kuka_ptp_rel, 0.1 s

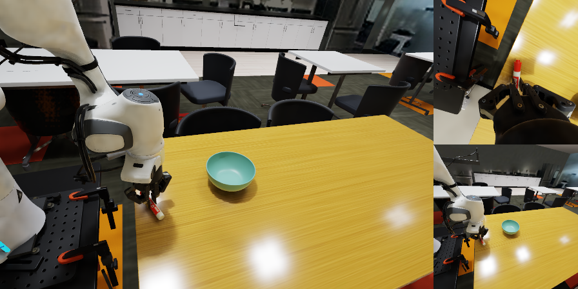R joints -23 3 18 -164 -3 167 65, 345 -23 20, -2 2 -100, 94 35 -1, 18. Camera 331 -475 562, 34 74 -59, 93 -35 10

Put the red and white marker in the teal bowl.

PTP_REL {A1 0.88, A2 -3.18, A3 -0.36, A4 1.07, A5 1.67, A6 -4.16, A7 -1.02}
GRIP(0.0)
